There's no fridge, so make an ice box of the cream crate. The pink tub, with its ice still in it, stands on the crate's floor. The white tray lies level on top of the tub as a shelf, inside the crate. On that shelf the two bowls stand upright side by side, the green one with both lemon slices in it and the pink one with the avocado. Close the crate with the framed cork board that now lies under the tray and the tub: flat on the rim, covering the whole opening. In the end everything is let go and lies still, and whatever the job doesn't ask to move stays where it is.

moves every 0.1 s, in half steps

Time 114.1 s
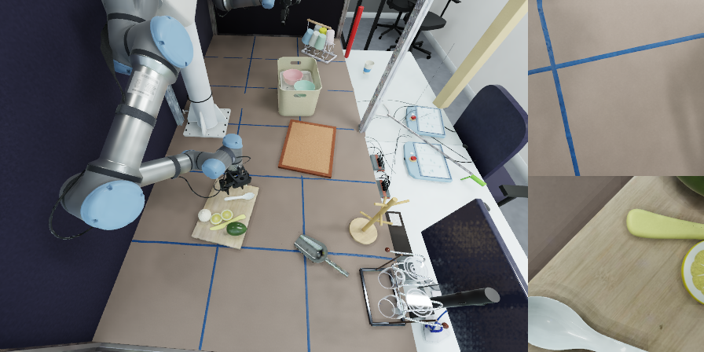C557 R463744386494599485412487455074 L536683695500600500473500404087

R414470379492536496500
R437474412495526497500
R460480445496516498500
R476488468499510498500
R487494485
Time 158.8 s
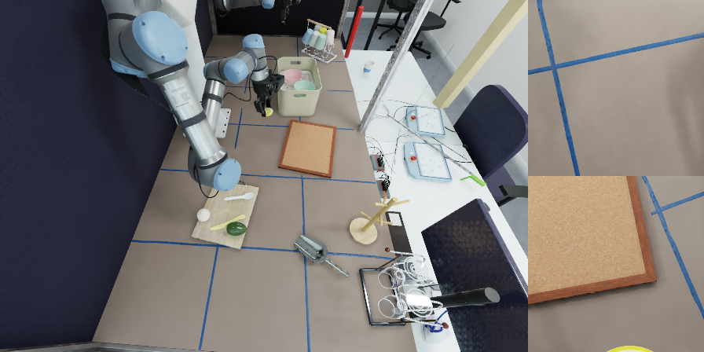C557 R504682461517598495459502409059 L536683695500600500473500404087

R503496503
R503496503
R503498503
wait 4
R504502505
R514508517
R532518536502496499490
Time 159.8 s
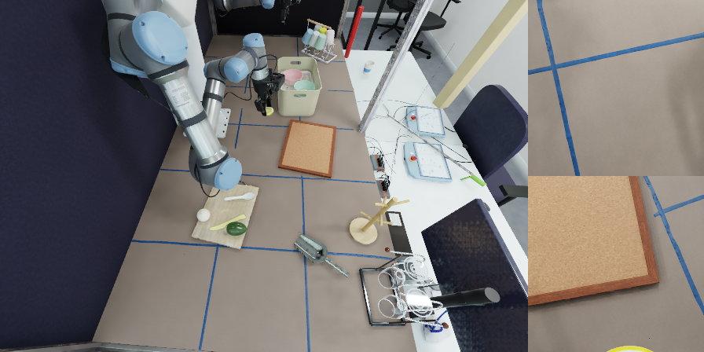C557 R505681462517598495460502409059 L536683695500600500473500404087

R554530562500494497490
R577542590499492496490
R595550616499488496490
R611560641498486494490
R625564664498484494490
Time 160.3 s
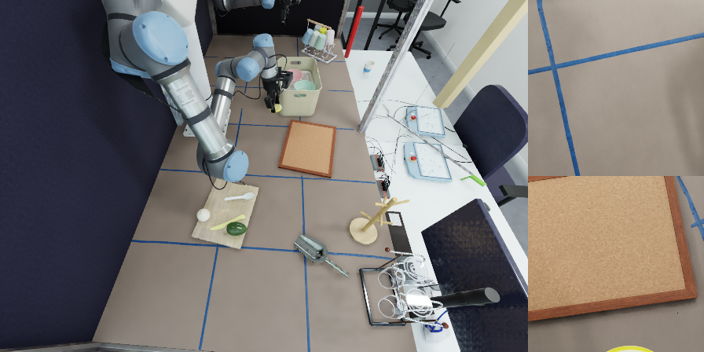C557 R517687476520598496464503407059 L536683695500600500473500404087

R634566685496482493490
R640564701496482493490
R640562714496480493490
R605546665498486494490
R602542670498484494490
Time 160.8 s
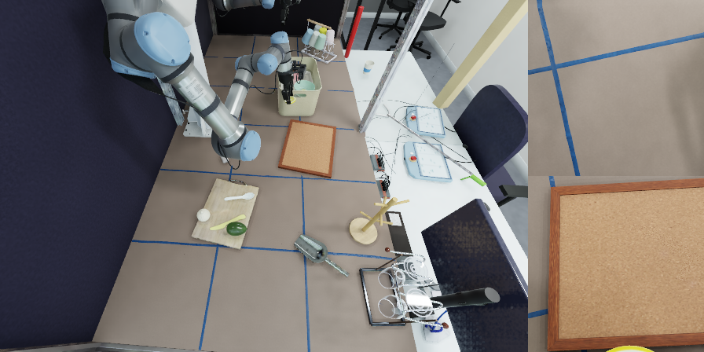C557 R538696504524597496472503404059 L536683695500600500473500404087

R598536676496484493490
R602534693496482493490
R604530705495480491490
R598524707495480491490
R589516702496482493490
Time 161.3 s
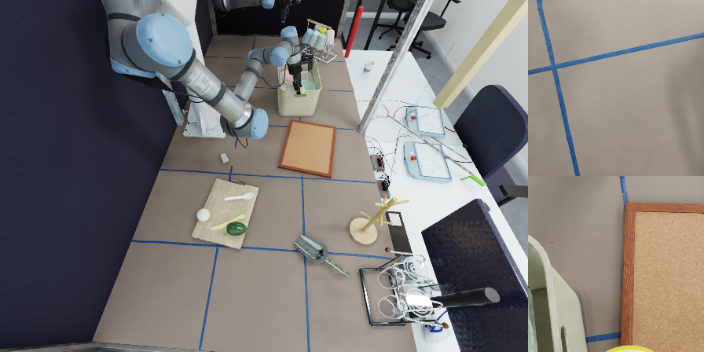C557 R554701532529596496481502402059 L536683695500600500473500404087

R578508689496482493490
R566502674496484493490
R553496656496484493490
R541494635498486494490
R530492612496488495490
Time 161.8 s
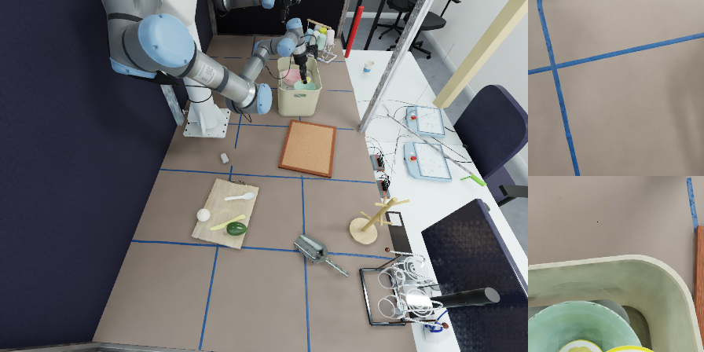C557 R564702557533594497489501401059 L536683695500600500473500404087

R521492589497490497490
R514494564499492498490
R506496542
R500498526
R497500515
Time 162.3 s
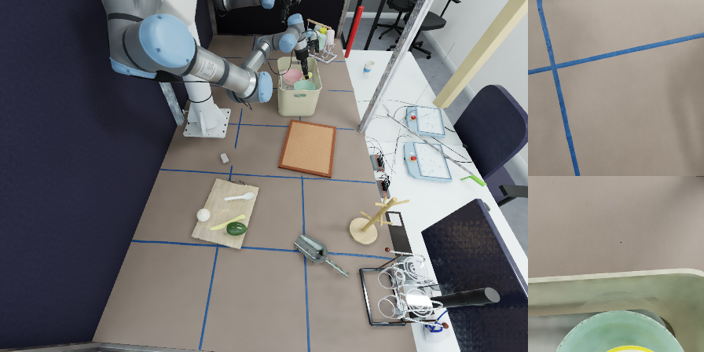C557 R567701566534594498493500400059 L536683695500600500473500404087

R496502508
R495502507
R495502504
R497502503
hold
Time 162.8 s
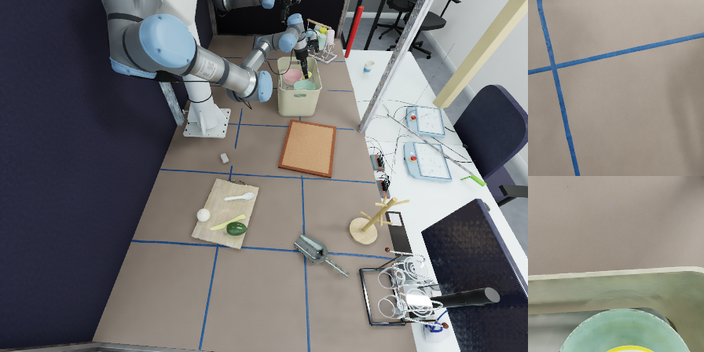C557 R566701567534594498494500400059 L536683695500600500473500404087

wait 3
R502512499
R502524499
R502534499
R502538499
R500544497
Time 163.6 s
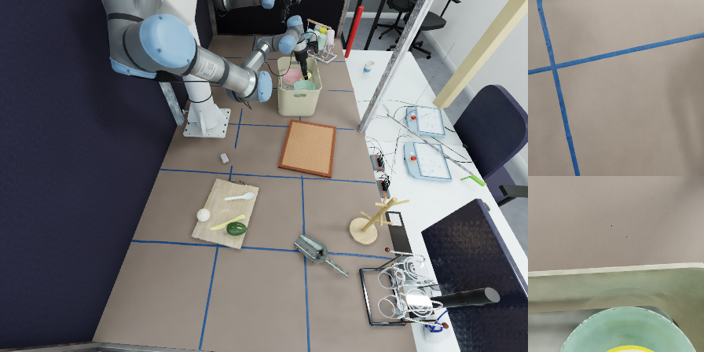C557 R566703568534594498494500400059 L536683695500600500473500404087

R499548496
R501552494
R501548494
R501548494
R501550494
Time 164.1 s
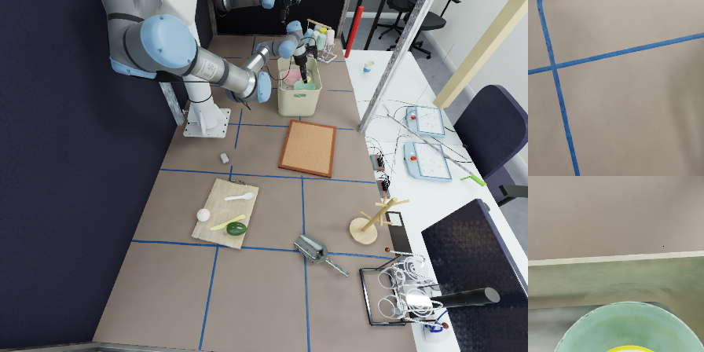C557 R566710568534594498494500400059 L536683695500600500473500404087

R501550494
R501548494
R501546494
R501544494
R501540494
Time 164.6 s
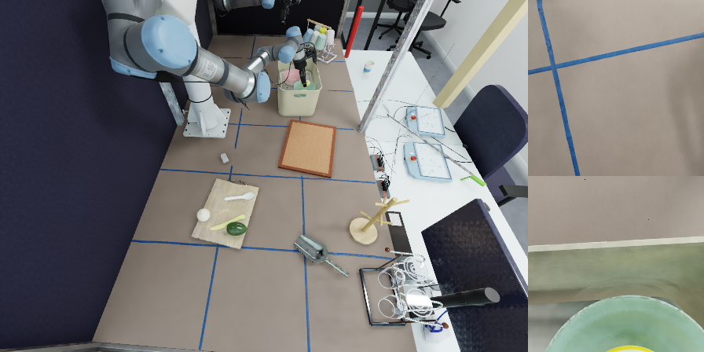C557 R566716568534594498494500400059 L536683695500600500473500404087

R501536494
R501532494
R501530494
R501526494
R501524494
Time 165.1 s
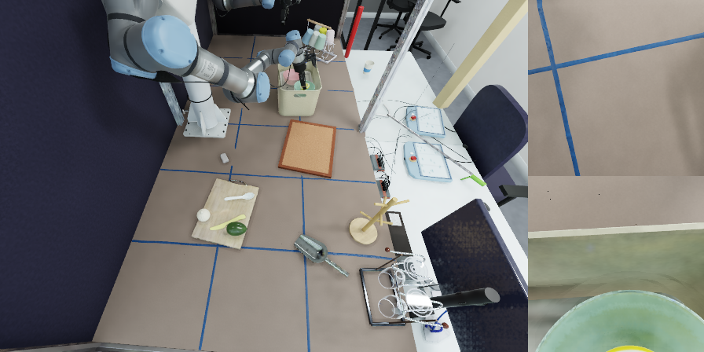C557 R566720568534594498494500400059 L536683695500600500473500404087

R502522496
R502520496
R500518497
R500516497
R500514500
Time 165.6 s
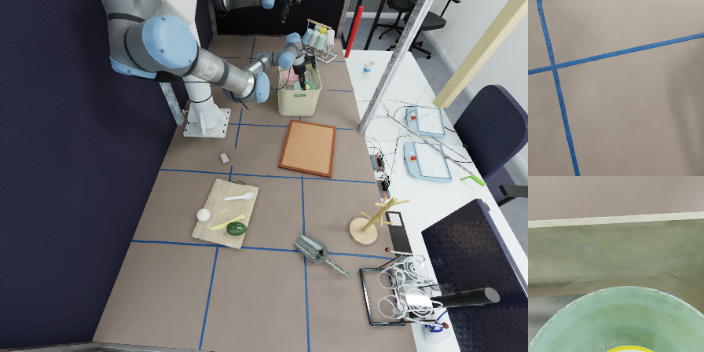C557 R566723567534594498494500400059 L536683695500600500473500404087

R500512500
R500510500
R500508500
R500508500
R500508500
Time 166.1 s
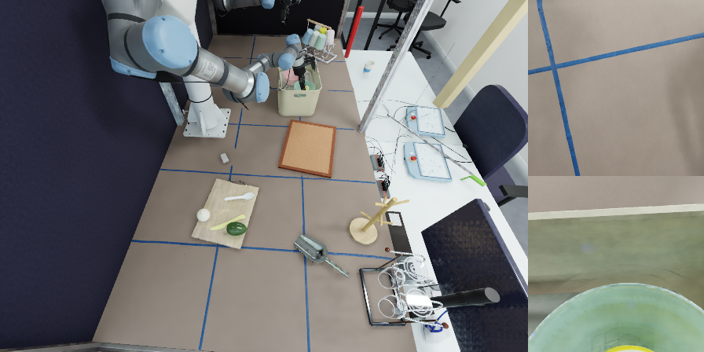C557 R566725567534594498494500400059 L536683695500600500473500404087

R500508500
R500508500
R502508499
R502508499
R502508499
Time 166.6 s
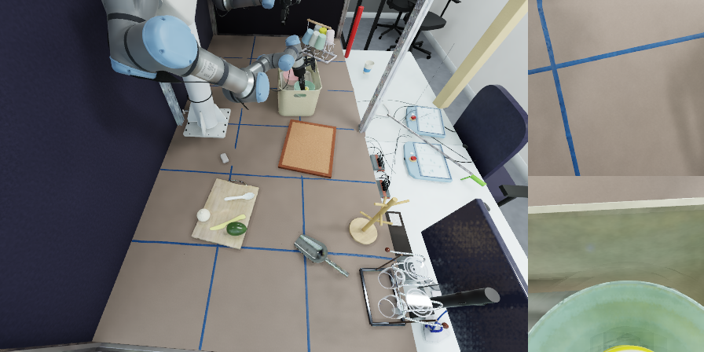C557 R566726567534594498494500400059 L536683695500600500473500404087

R501508502
R501506502
hold
hold
hold
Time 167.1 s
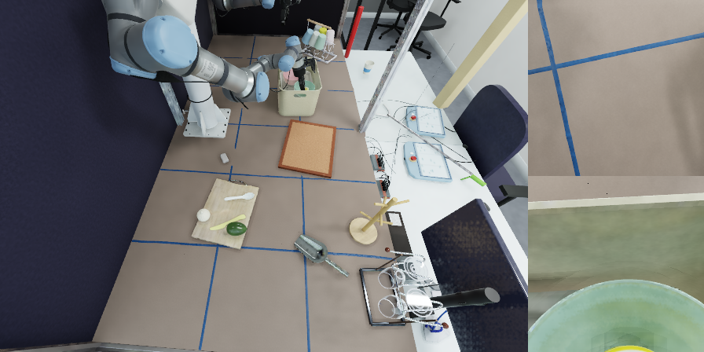C557 R566727567534594498494500400059 L536683695500600500473500404087

hold
hold
R500498500500500500514
R500498500500500500512
R500498500500500500512
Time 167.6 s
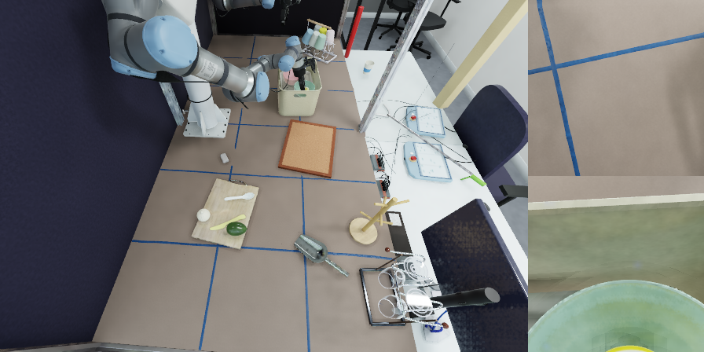C557 R566727567534594498494500400060 L536683695500600500473500404087

R500500500500500500512
R500500500500500500509
hold
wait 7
R500488500
R500476500
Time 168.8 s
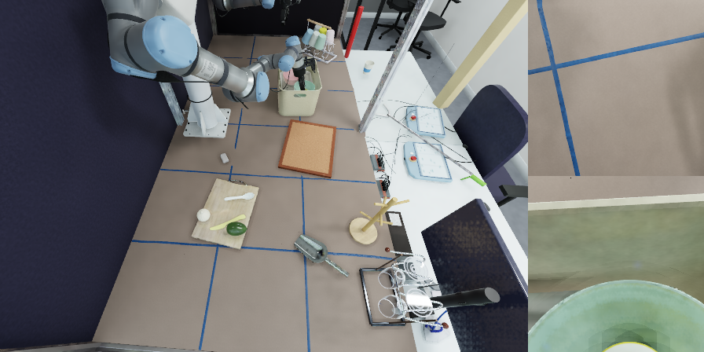C557 R566726567534594498494500400070 L536683695500600500473500404087

R499464498
R500466497
R502464493
R505464491
R505460491
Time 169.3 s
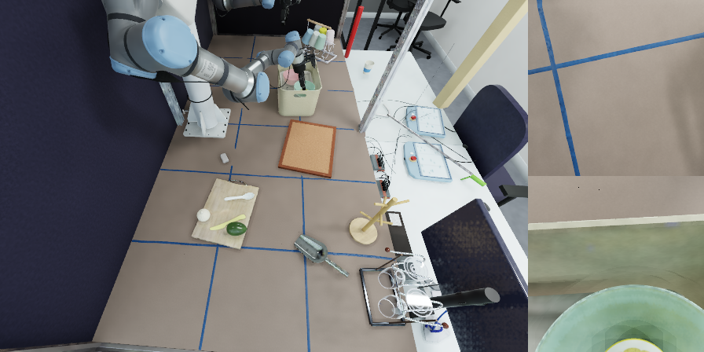C557 R566721568534594498494500400070 L536683695500600500473500404087

R505466491
R505464491499502498516
R504462492499502498516
R504460492499502498516
R505464491500502500517
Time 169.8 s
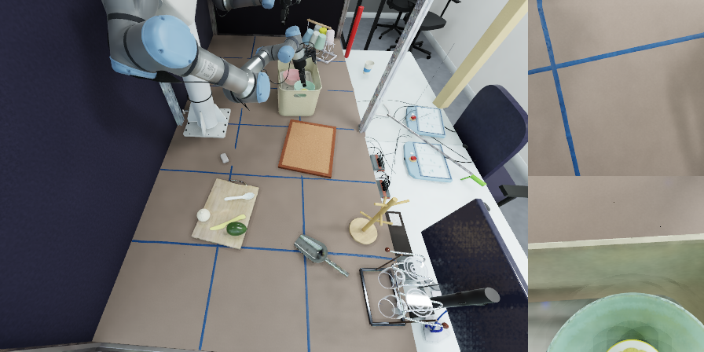C557 R566714568534594498494500400083 L536683695500600500473500404087

R505464491498500501506
R505462491
R504460492
R505464493
R503460495
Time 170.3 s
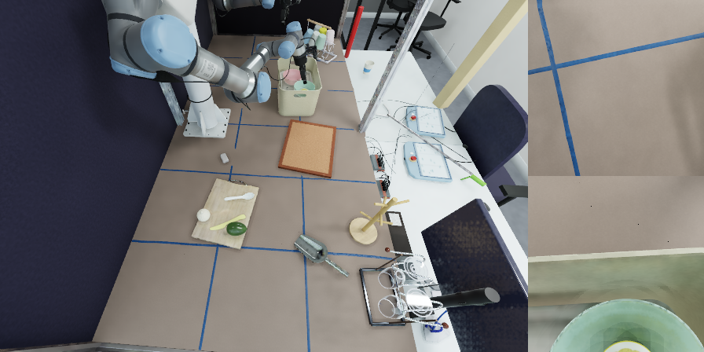C557 R566709568534594497494500400087 L536683695500600500473500404087

R505456496
R503452497
R503458497
R503468497
R503478497
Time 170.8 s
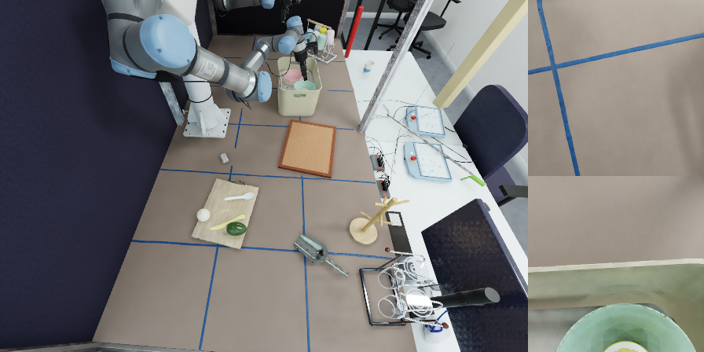C557 R566703568534594497494500400087 L536683695500600500473500404087

R506486498
R506492498
R506496498
R503498497
hold
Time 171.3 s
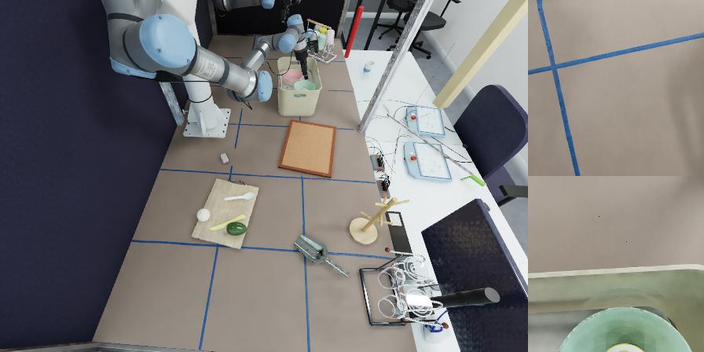C557 R566702567534594497494500400087 L536683695500600500473500404087

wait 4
R499504496
R496508483
R494512461
R488516432496500501500
R482520403494500502500
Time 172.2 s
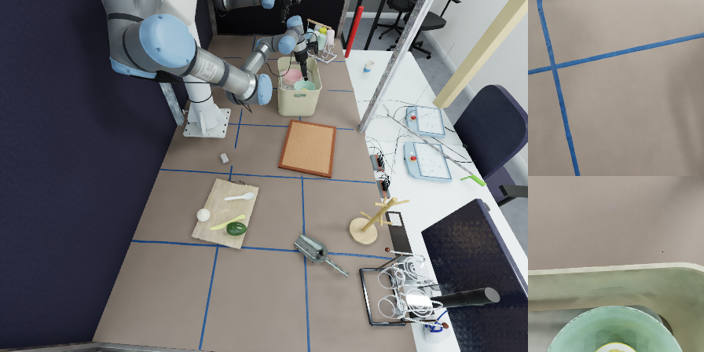C557 R565702564534594497494499400087 L536683695500600500473500404087

R475520373493498504500
R466520346493498504500
R456516321491498505500
R443510298491496505500
R430502280488496505500
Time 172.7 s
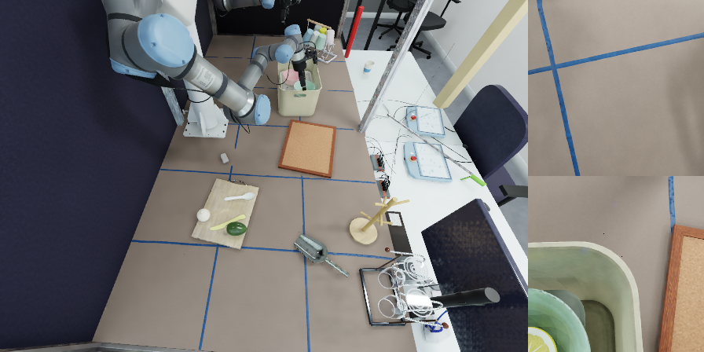C557 R560705541532595494495495400087 L536683695500600500473500404087

R416492266488496505500
R404484258489496506500
R423484312491498505500
R416476310491498505500
R407468309491498505500
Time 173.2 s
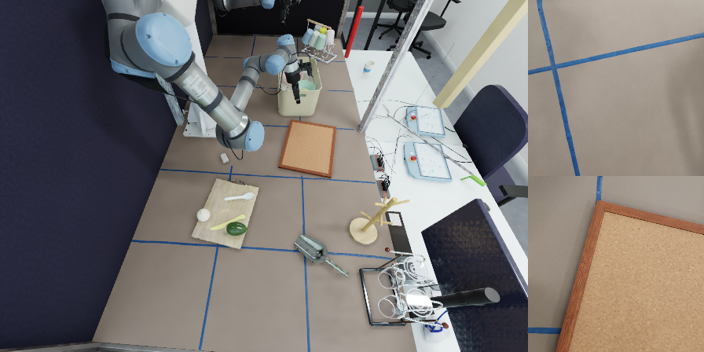C557 R548703509530595490497490401087 L536683695500600500473500404087

R396460295491498505500
R387454290492498506500
R384448297492498506500
R388448315494498505500
R400450341494498505500
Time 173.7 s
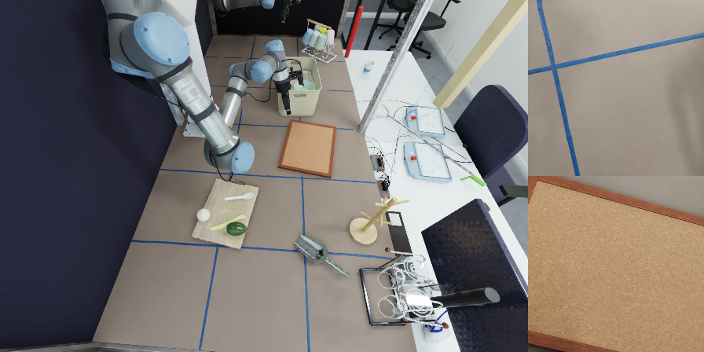C557 R532696479527595486499486401087 L536683695500600500473500404087

R416458370495498504500
R438468406
R460480439
R476488465
R488494482
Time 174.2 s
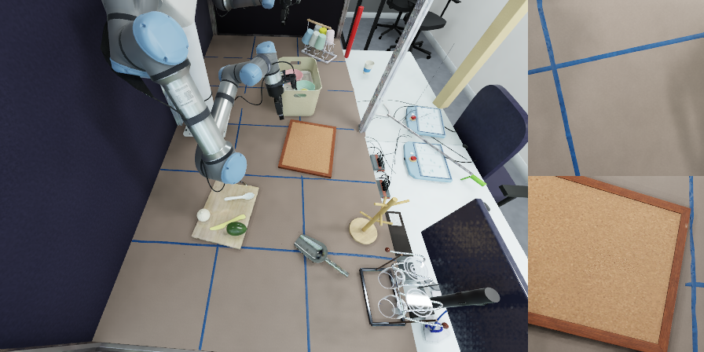C557 R523691466526595485499485401087 L536683695500600500473500404087

R494498489
R498500494
hold
hold
hold
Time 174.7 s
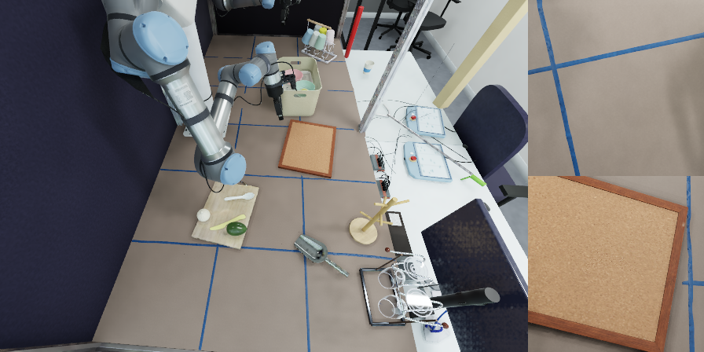C557 R522691465526595485499484401087 L536683695500600500473500404087

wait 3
R497506497
R493524485498500501500
R483554467
R471588443495500504500
R455622418494498505500
R438650388491498508500
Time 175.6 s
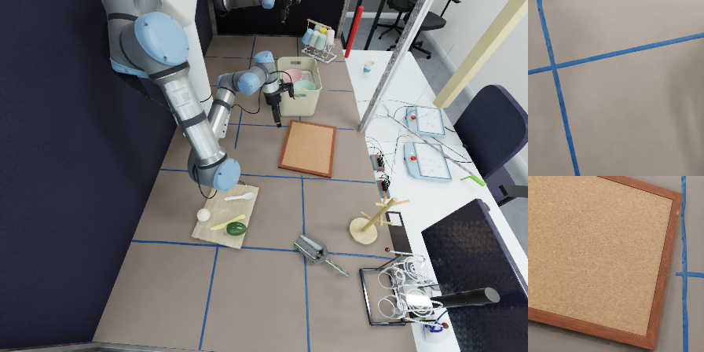C557 R520700458525595483500483401087 L536683695500600500473500404087

R419670357488498507500
R399682327486498509500
R415642360489498506500
R402640340489498506500
R387634316488496507500
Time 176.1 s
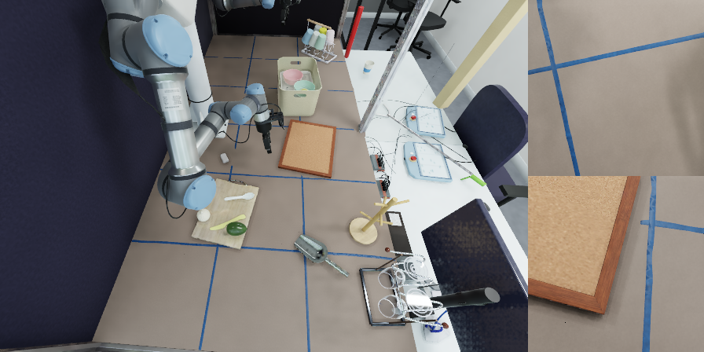C557 R507724436521595478501477403087 L536683695500600500473500404087

R407604349491498505500
R388602320489496506500
R372592295488496507500
R394570334489496506500
R379560307489496506500
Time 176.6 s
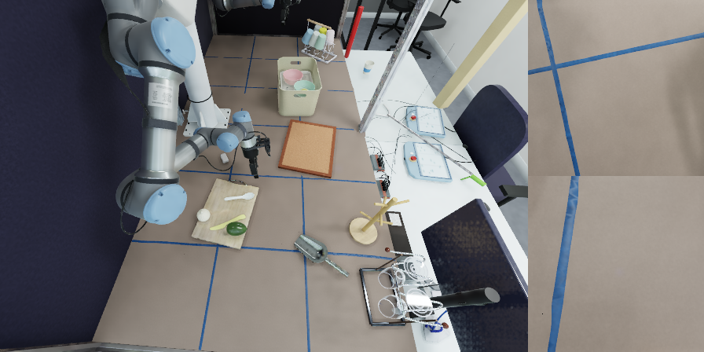C557 R490739409518594473504472404087 L536683695500600500473500404087

R371544290488496507500
R396530329491496505500
R386514311489496506500
R385496304489496506500
R379480291488494505500
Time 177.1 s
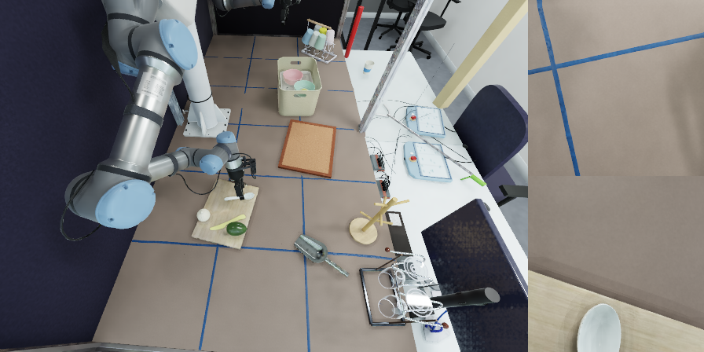C557 R473743380516593468507467406087 L536683695500600500473500404087

R382464291487494506500
R391452305488494505500
R408446332490494503500
R426448364493496504500
R450458401494496502500
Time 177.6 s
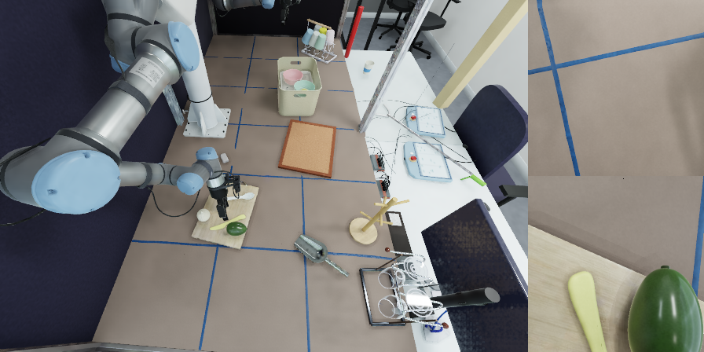C557 R458737353515592463510462408087 L536683695500600500473500404087

R469470437
R482482463
R490492482
R495496491
R496500495
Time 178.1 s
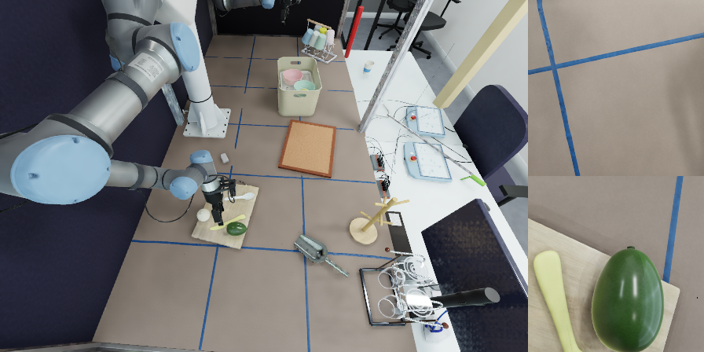C557 R455734347515591462511461409087 L536683695500600500473500404087

hold
hold
hold
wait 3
R512504498505502493500
R523508494511502488500
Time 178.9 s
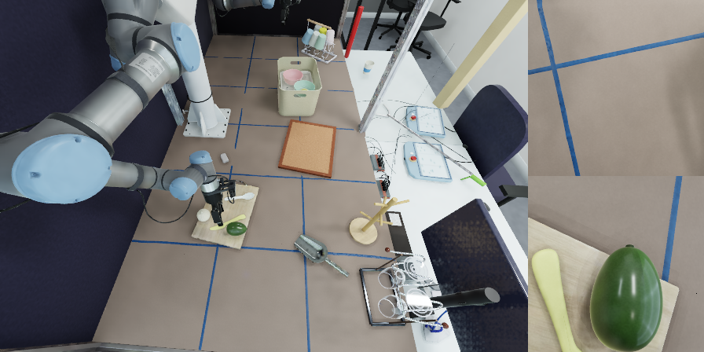C557 R455734346515591463511461409087 L536683695500600500473500404087

R532510492514504483500
R539512488519504479500
R542514488519506476500
R544516487521506475500
R545516489521506475500
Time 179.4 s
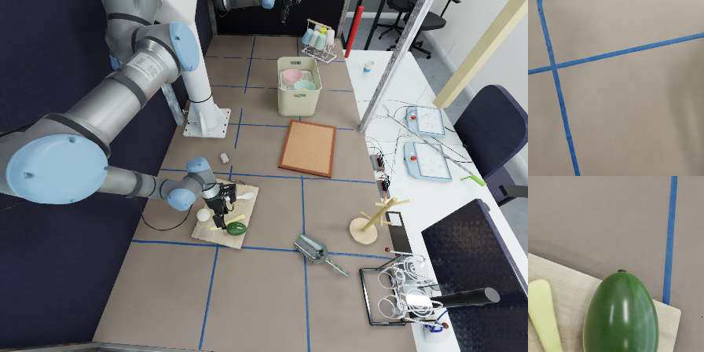C557 R460736344524592470505468405087 L536683695500600500473500404087

R545516489521506475500
R545518489521504475500
R544518490521504475500
R533514493516504482500
R529518494513504484500
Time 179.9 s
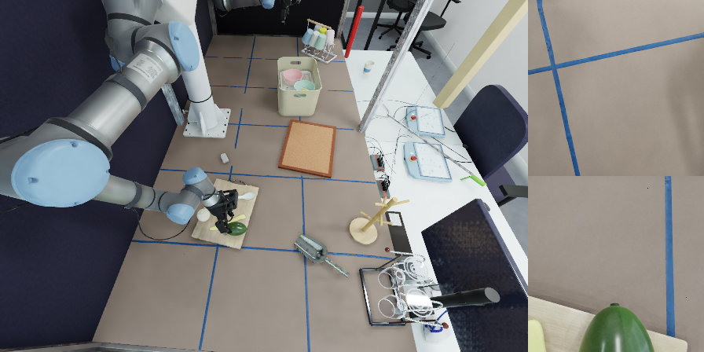C557 R466739342535591479500477403087 L536683695500600500473500404087

R524520498511502488500
R520522499510502490500
R516524500508502491500
R511526501505500493500
R508526504
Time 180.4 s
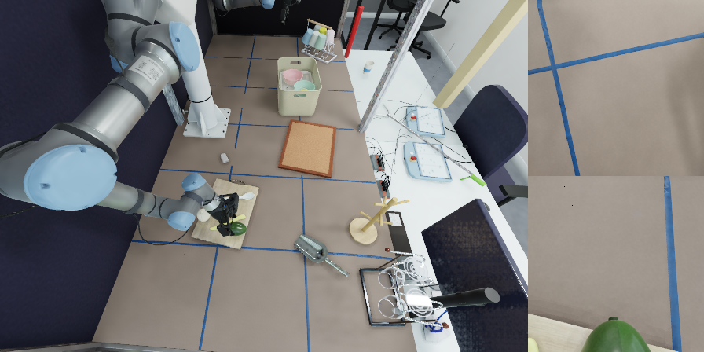C557 R468742341539590482497482402087 L536683695500600500473500404087

R505524503
R504522505
R504520505
R502520506
R502518506
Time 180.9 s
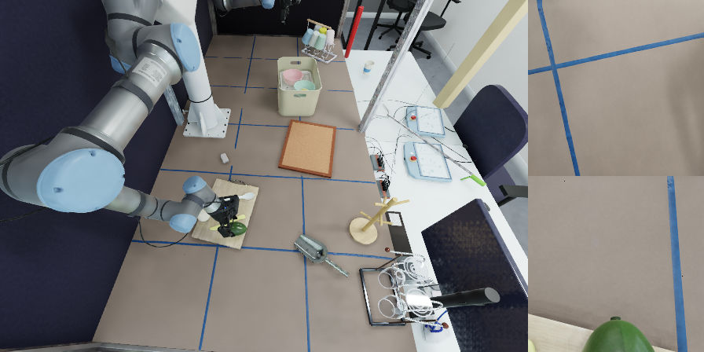C557 R469745341540590482497482402087 L536683695500600500473500404087

R502516506
R502516506
R502512506
R501512504
R501510504
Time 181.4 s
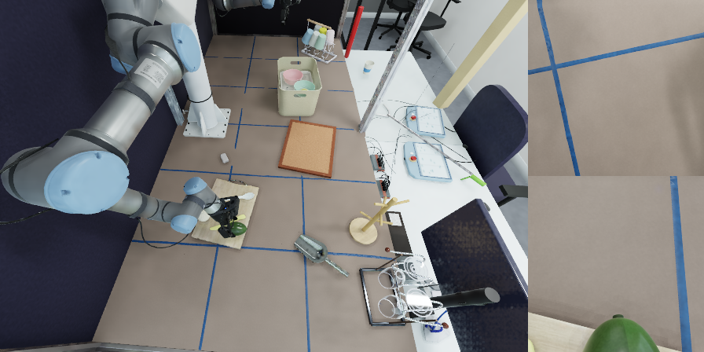C557 R469747341540590482497482402087 L536683695500600500473500404087

R501510504
R502510506
R502510506
R502510506
R502510506
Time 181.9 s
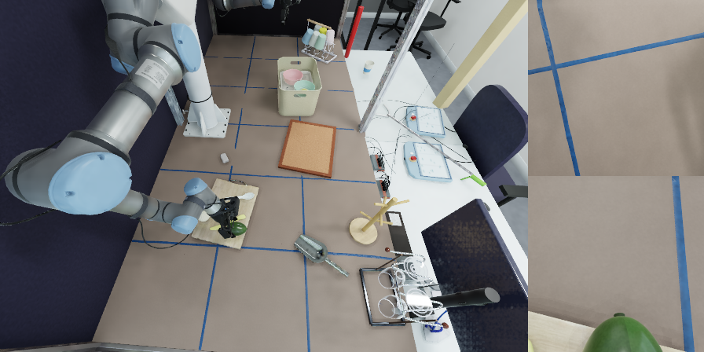C557 R469748341540590482497482402087 L536683695500600500473500404087

R501510504
R501510504
R502510506
R502510506
R502508506
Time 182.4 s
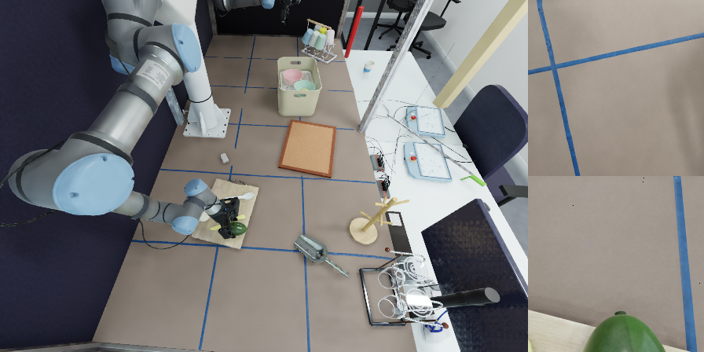C557 R469750341540590482498482402087 L536683695500600500473500404087

R502506506
R501504504
R501504504
R501502504
R501502504
hold
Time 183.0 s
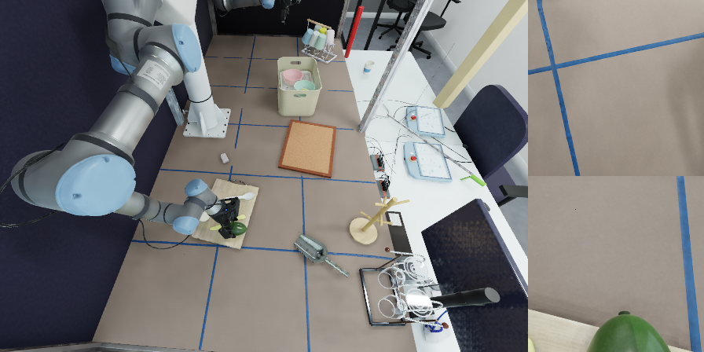C557 R469750342540590483498482402087 L536683695500600500473500404087

hold
hold
hold
hold
R499498498500500500460
R499498498500500500460
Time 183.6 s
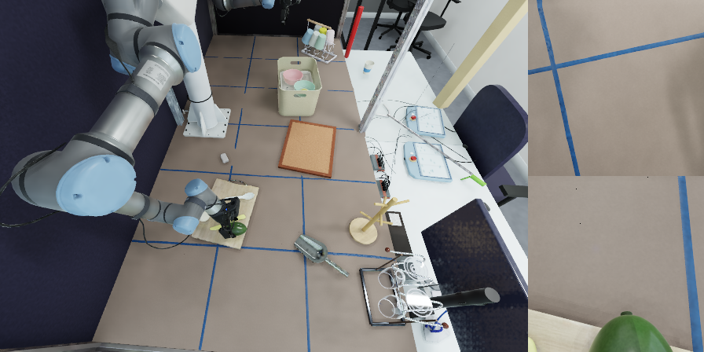C557 R469750342540590483498482402087 L536683695500600500473500404087

R499498498500500500460
R500498497
R500498497500500500460
R500500497500502500460
R500500497500502500460
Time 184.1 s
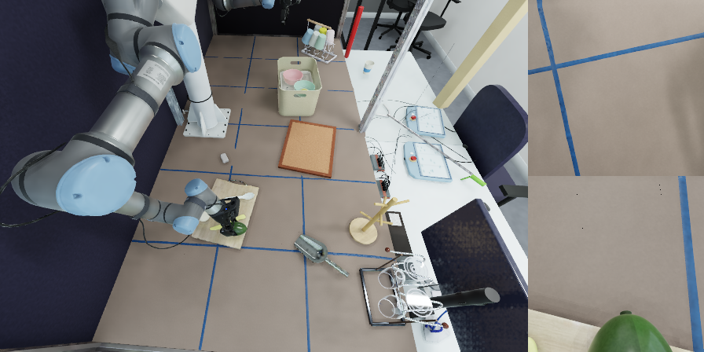C557 R469750342540590483498483402059 L536683695500600500473500404087

R500500497500502500460
R500500497500500500460
hold
hold
hold
hold
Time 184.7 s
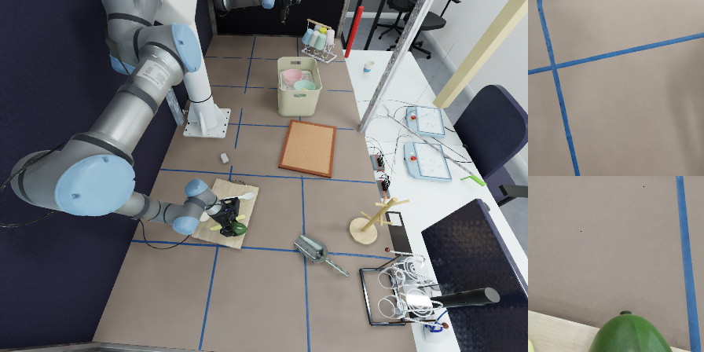C557 R469750341540590483497482402059 L536683695500600500473500404087

R500490503
R500480503
R500470503
R500464500
R500460500
R500460500
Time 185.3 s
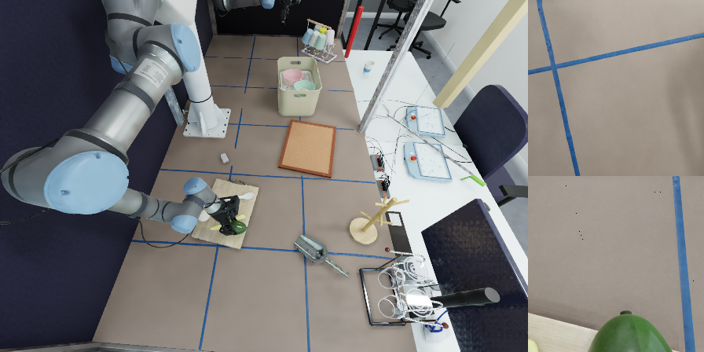C557 R469746342540590483498483402059 L536683695500600500473500404087

R500458500
R500458500
R500458500
R499458498
R499458498
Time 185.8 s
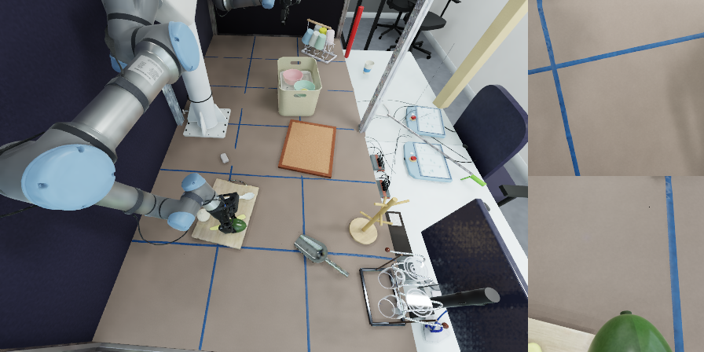C557 R469740342540590483498483402059 L536683695500600500473500404087

R499458498
R500466500
R500476500
R500486500
R500492500
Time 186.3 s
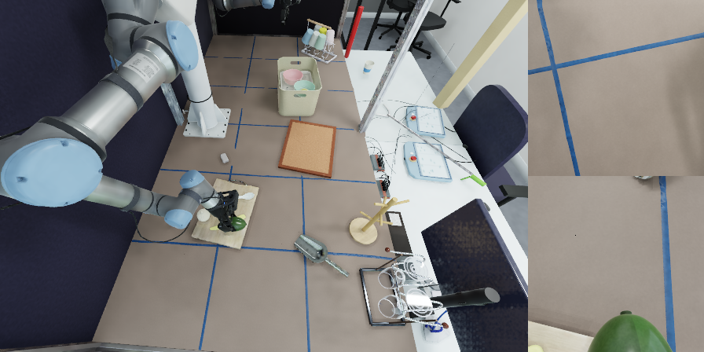C557 R469736342540590483498483402059 L536683695500600500473500404087

hold
hold
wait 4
R502504506
R509510524
R521520550
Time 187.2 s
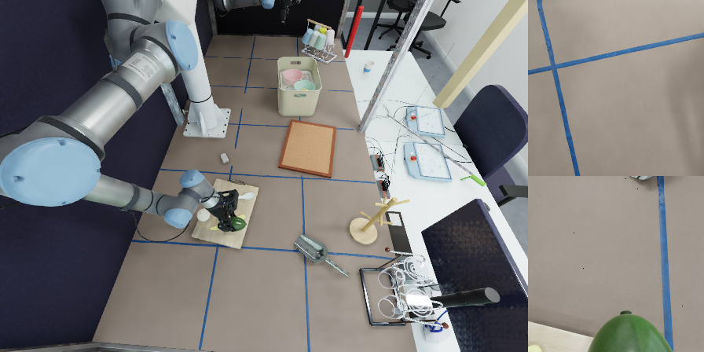C557 R469735342540590483497482402059 L536683695500600500473500404087

R536530587503498500490
R552536623504496502490
R567538660506494501490
R581534692507494502490
R595524722507492502490
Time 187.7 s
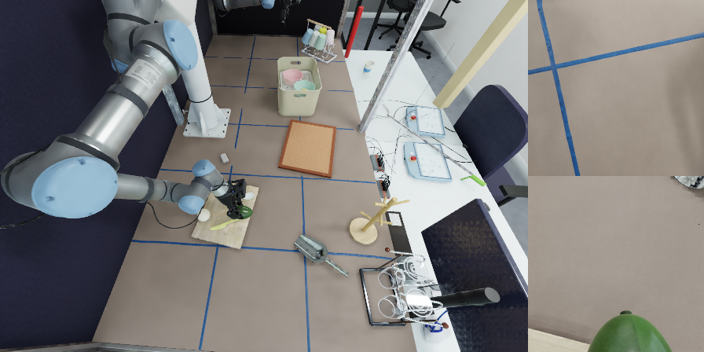C557 R477741361540590485499484401059 L536683695500600500473500404087

R606508747507492502490
R582498697506494501490
R588480710506492501490
R591458723506492501490
R600432750508490501490
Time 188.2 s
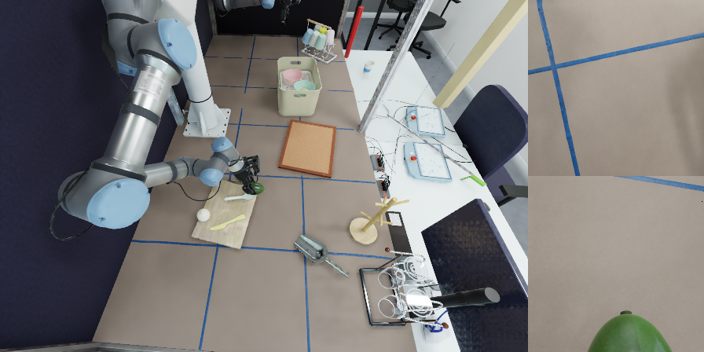C557 R491740393540591489503487401059 L536683695500600500473500404087

R580438701506492501490
R579414709508490501490
R579388712507490499490
R561406668506492501490
R561380678506490501490
